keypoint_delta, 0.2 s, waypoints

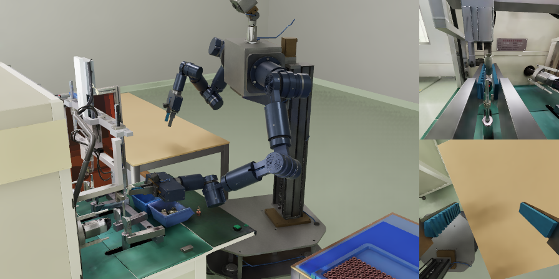R -222 796 2458, -29 95 -10, -25 2 97, 92. L -259 714 1449, -85 -10 -52, -52 -1 85, 9. Base. Camera 917, 0 34 94, 100 0 0

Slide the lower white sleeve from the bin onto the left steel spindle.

R500500500500500500500500500 L499499498503499496498499504 B500500500
